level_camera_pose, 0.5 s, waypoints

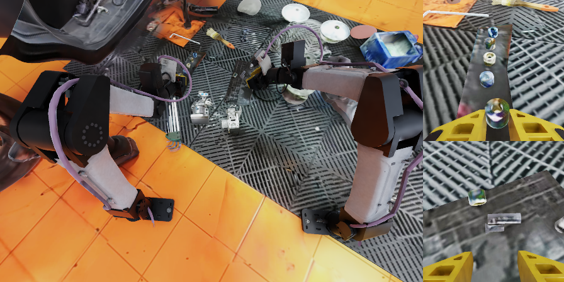R 152 539 458, -64 61 47, 60 1 80, 36. L -149 511 443, 30 44 84, 94 -1 -33, 17. Camera 565, -3 95 31, 100 3 0
R538635364436561547560501580036 L463628361530544584594499467017

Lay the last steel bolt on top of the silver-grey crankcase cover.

R536629365434557549559499581037 L463627361529544585595500467000
